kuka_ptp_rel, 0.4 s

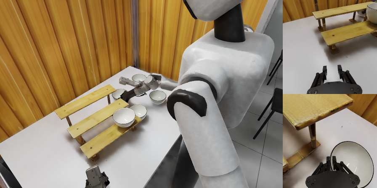R joints 8 8 -19 -80 -13 25 24, 530 -58 50, 69 44 -57, 63 -75 18, 7. L joints 43 16 -32 -94 -17 -12 -53, 271 360 58, 83 -42 -38, -45 -89 0, 30. Camera -71 493 734, 47 -63 -62, -80 -60 0

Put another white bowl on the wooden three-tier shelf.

R: PTP_REL {A1 -0.52, A2 0.51, A3 0.12, A4 -3.70, A5 -0.05, A6 2.97, A7 0.65}
R: GRIP(0.0)
L: GRIP(30.7)
